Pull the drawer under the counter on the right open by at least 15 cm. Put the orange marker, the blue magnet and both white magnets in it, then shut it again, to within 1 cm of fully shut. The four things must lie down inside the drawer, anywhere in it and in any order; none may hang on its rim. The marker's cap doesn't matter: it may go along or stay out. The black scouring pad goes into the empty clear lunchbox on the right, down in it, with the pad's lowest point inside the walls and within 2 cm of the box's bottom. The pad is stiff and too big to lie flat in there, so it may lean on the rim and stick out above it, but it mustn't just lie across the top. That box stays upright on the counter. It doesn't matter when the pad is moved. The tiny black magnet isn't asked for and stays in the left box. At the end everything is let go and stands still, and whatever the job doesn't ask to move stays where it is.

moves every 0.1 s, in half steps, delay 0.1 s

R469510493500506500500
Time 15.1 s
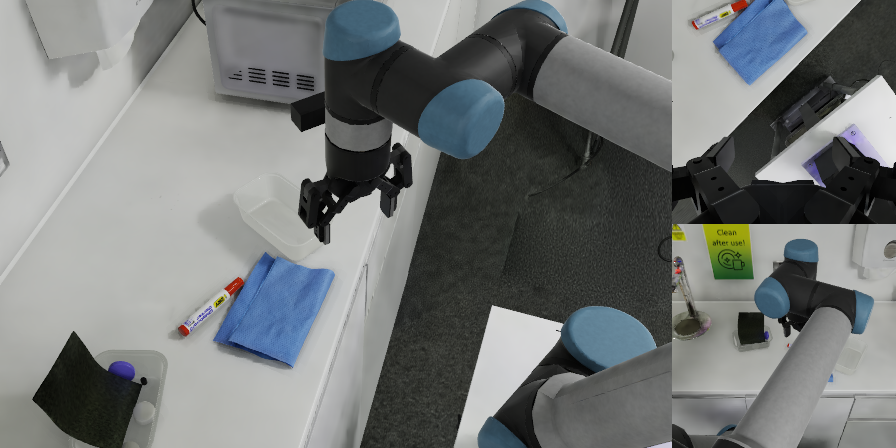C546 R511687426500600503587499549085

R440520486499512497500
R390536476500522496500
R350550468500530493500
R321560462500536493500
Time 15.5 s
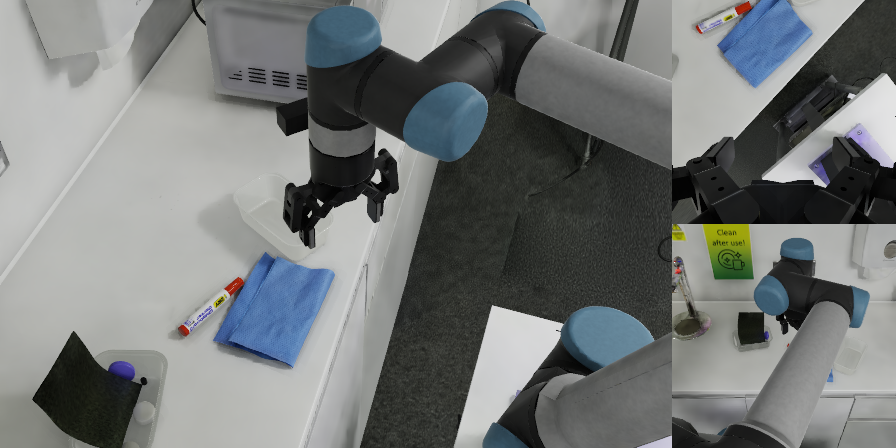C546 R503690424501600503590498544085

R304566456500538493500
R294570452500540493500
R291572450501542491500
R288574451501542491500
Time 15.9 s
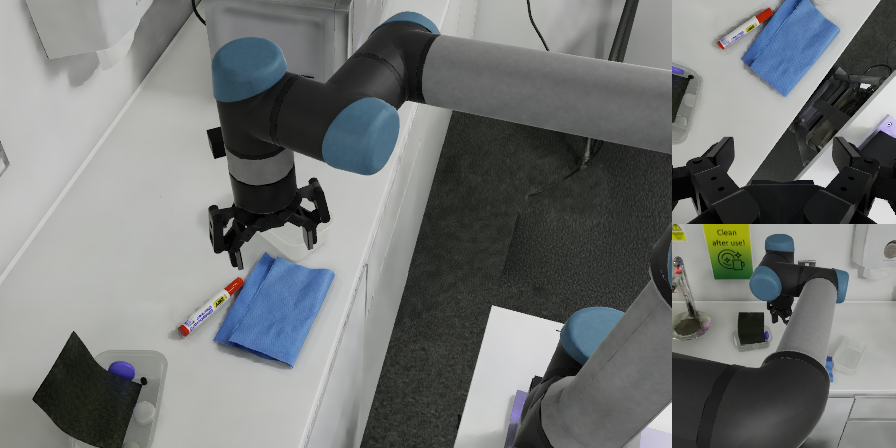C546 R479697419504600502596495529085

R288574451501542491500
R288576451499542490500
R288576451499542490500
R288576451498542492500
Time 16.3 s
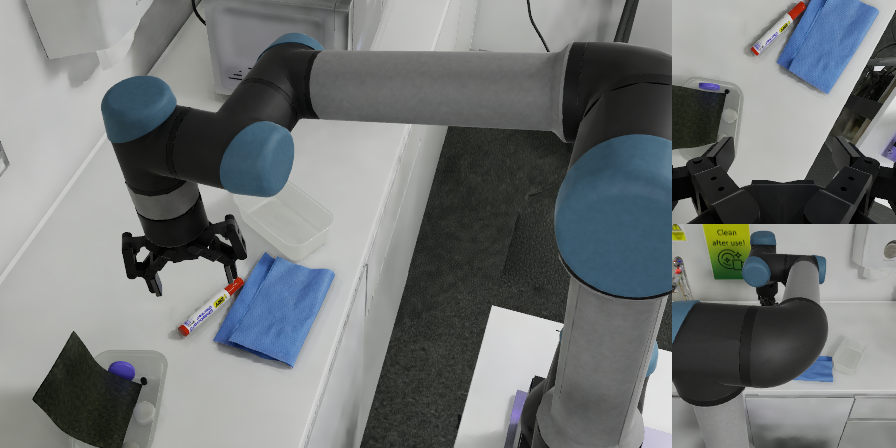C546 R453705414508600501599492512085

R291576450498542492500
R303572453500540493500
R315568456500536493500
R347558462500530493500
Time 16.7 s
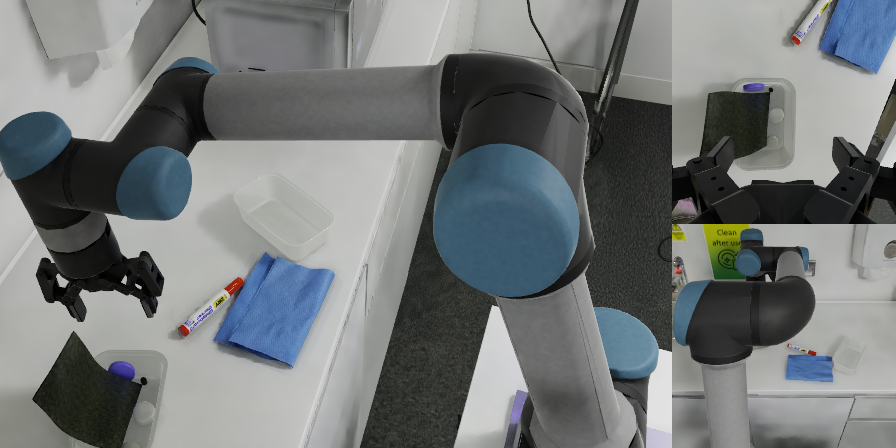C546 R428713409511599499599489495085

R375550470500526493500
R413536477499518494500
R444526484500512496500
R469518490499506497500
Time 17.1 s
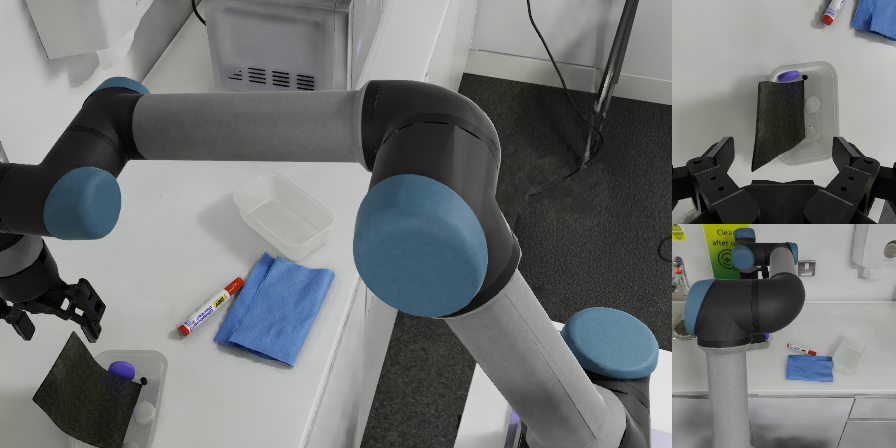C546 R414718405513599498598487485085

R485512493
R493508496
R498506496
R499506497
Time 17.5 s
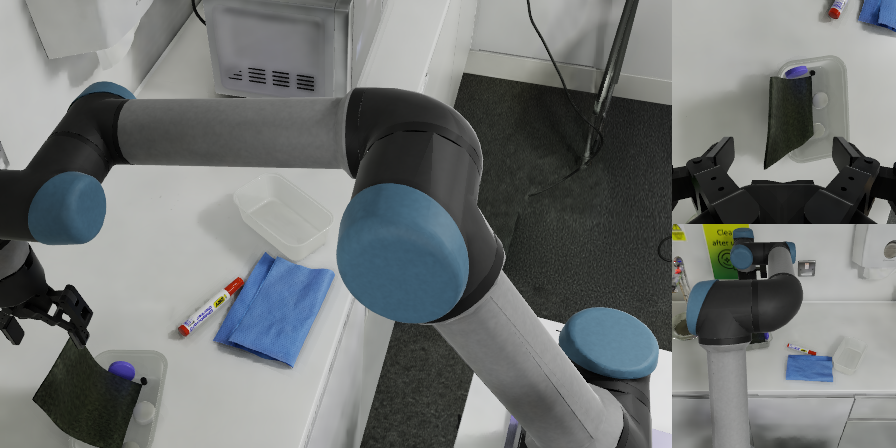C546 R412719405513599498598486484085

R501506498
R501504498
hold
hold
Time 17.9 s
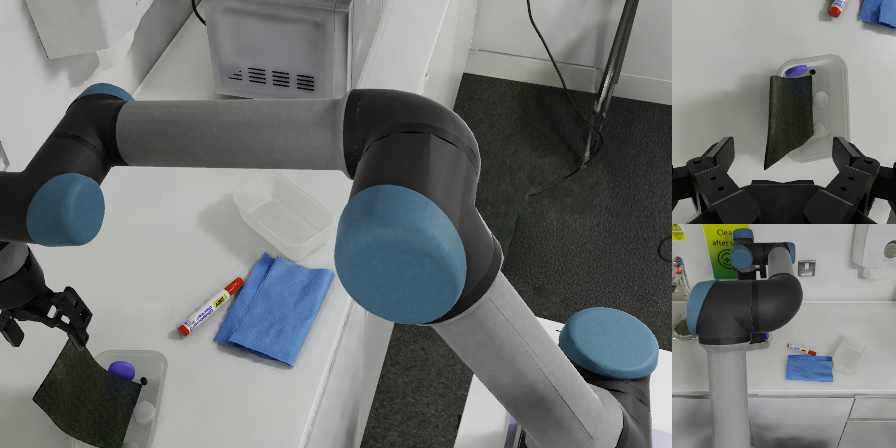C546 R412720404514599498598486484085

hold
hold
R503528499500500500475
R505558496500500500475
R508588495500500500468
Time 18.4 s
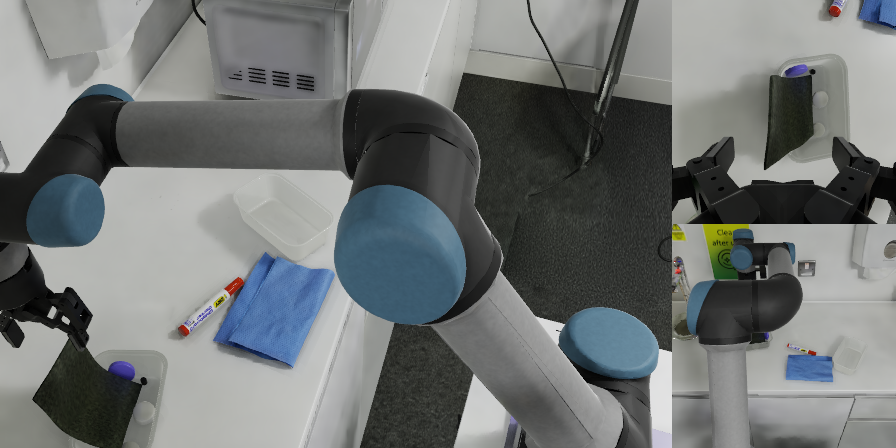C546 R412721404514599498598486484085

R510608495500500500468
R512600496500500500479
R512588496500500500490
R509560496
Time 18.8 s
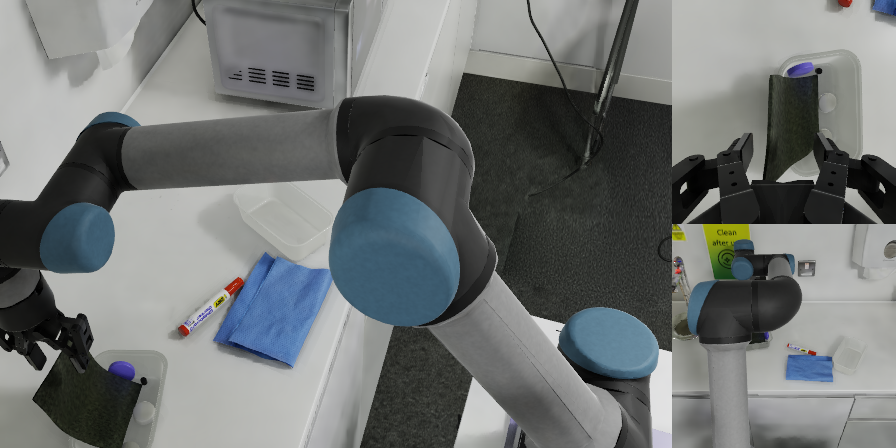C546 R413732404514599498598486484053

R507538497
R508518498
R512502500
R514492500501500498484
